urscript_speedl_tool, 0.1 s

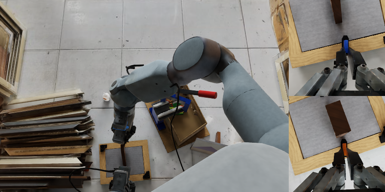R -86 1153 246, -8 92 -39, -98 0 18, 6. L -73 1157 110, 5 93 37, 99 0 -13, 6. Camera 1190, 0 93 37, 100 0 0

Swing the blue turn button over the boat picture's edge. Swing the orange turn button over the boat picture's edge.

speedl(in_tool([0.007, 0.010, 0.001, 0.26, -0.10, -0.64]), a=5) # right
rq_move(242) # right
speedl(in_tool([-0.002, -0.004, -0.002, 0.24, -0.03, -0.68]), a=5) # left
rq_move(242) # left
